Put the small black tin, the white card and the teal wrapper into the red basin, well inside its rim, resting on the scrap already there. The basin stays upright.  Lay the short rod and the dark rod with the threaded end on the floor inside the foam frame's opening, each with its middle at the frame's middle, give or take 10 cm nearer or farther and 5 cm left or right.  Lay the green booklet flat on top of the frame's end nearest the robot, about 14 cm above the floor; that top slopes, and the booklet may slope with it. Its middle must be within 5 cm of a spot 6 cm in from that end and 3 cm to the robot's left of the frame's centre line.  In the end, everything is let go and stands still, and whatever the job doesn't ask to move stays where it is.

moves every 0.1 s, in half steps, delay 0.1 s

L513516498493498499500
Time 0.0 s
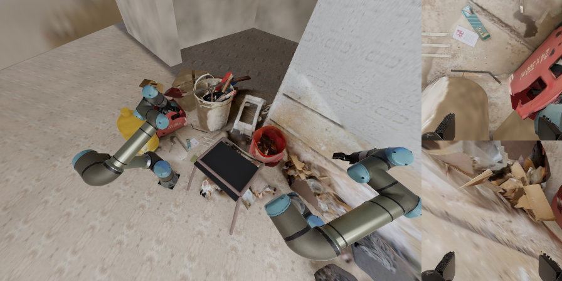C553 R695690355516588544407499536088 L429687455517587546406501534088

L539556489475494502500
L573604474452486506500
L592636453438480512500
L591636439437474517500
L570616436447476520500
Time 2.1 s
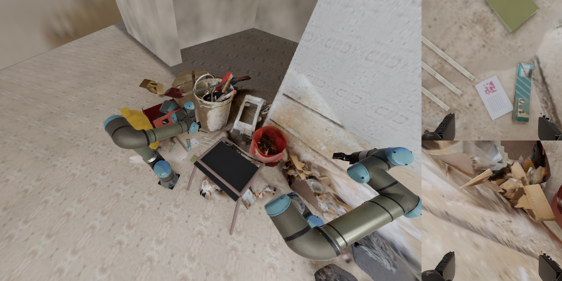C553 R695690355516588544407499536088 L461759458500600500408500460088

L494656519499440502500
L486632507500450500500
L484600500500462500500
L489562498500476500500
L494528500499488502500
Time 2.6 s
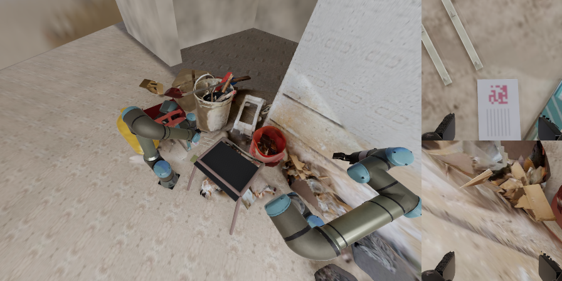C553 R695690355516588544407499536088 L459785460500600500427500431088

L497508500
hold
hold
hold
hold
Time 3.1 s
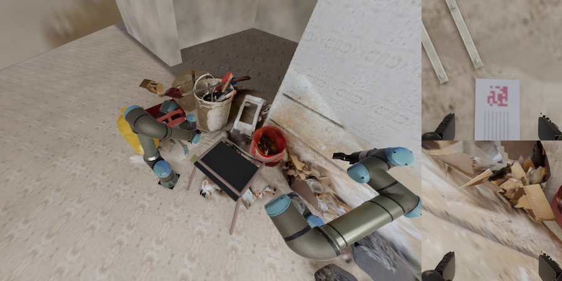C553 R695690355516588544407499536088 L459787460500600500430500429088

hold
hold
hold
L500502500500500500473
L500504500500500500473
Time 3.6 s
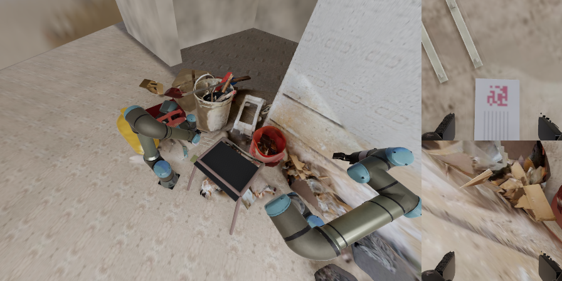C553 R695690355516588544407499536088 L459788460500600500430500429087

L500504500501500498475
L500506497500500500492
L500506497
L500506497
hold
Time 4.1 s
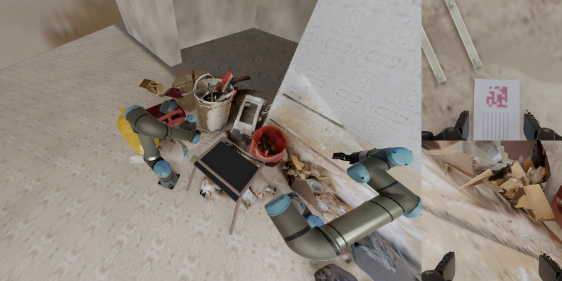C553 R695690355516588544407499536088 L459789460500600500430500429061

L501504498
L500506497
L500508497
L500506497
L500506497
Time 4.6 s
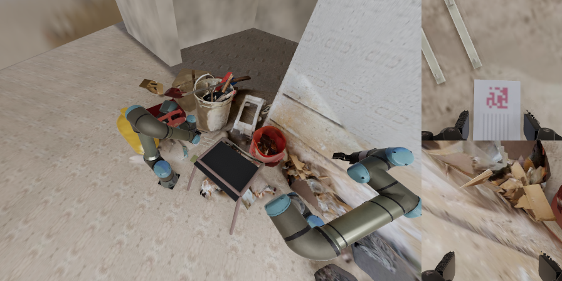C553 R695690355516588544407499536088 L459790460500600500430500429061

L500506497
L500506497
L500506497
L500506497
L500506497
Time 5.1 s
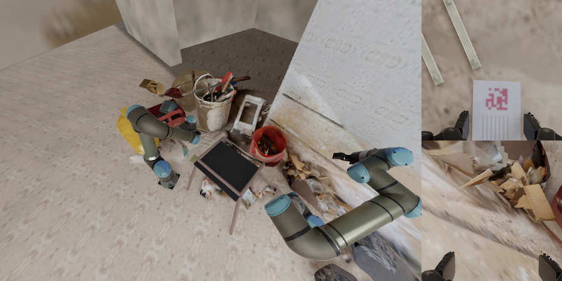C553 R695690355516588544407499536088 L459791460500600500430500429061

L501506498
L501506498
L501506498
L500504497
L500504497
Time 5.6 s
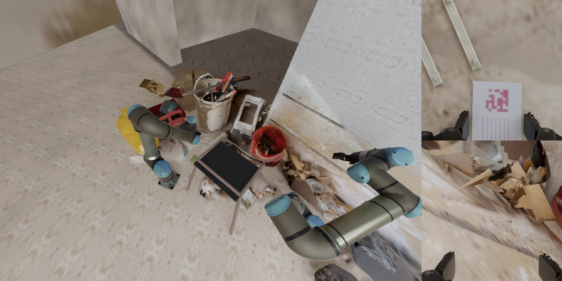C553 R695690355516588544407499536088 L459792460500600500430500429061

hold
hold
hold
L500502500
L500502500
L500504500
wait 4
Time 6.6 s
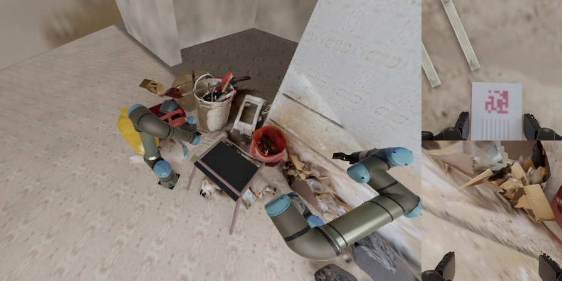C553 R695690355516588544407499536088 L459793459500600500430500429061

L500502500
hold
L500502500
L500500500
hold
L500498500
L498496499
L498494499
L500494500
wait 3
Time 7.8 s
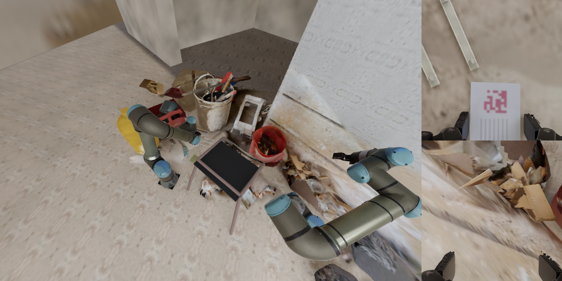C553 R695690355516588544407499536088 L458792459500600500430500429061

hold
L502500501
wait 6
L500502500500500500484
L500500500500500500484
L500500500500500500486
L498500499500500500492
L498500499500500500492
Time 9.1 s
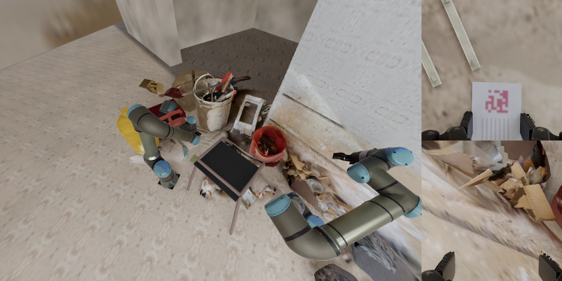C553 R695690355516588544407499536088 L459792459500600500430500429053

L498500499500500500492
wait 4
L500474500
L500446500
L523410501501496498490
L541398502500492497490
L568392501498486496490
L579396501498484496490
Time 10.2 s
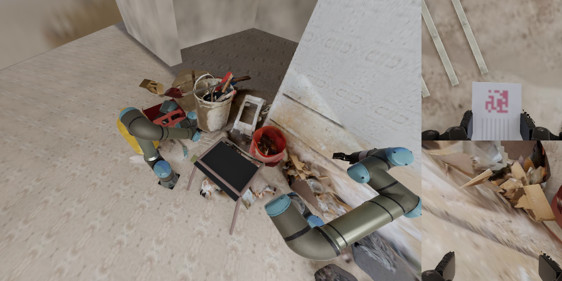C553 R695690355516588544407499536088 L463777459500600499432500427053

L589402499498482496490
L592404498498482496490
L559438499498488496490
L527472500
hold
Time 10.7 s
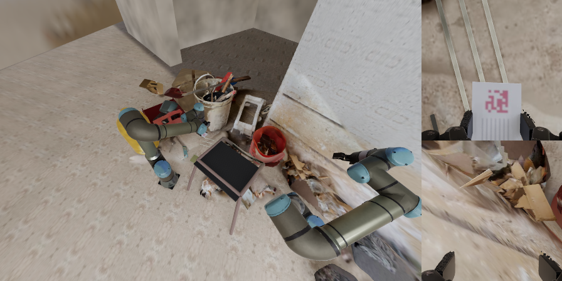C553 R695690355516588544407499536088 L480758459503600498441500419053

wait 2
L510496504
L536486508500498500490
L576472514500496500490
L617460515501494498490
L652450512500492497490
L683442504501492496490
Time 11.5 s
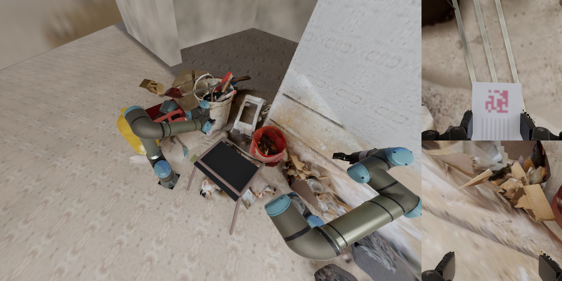C553 R695690355516588544407499536088 L495752461505600499443502418053

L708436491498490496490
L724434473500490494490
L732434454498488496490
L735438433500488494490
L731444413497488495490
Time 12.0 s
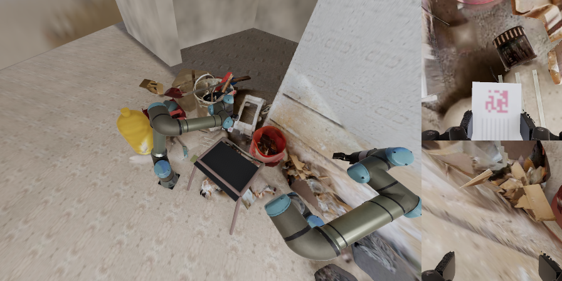C553 R695690355516588544407499536088 L543737456509600499451503413053

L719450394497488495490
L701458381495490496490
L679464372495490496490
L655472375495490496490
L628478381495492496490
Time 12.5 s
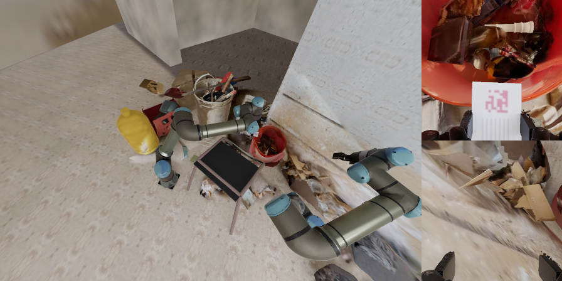C553 R695690355516588544407499536088 L590726431513599497458503409053

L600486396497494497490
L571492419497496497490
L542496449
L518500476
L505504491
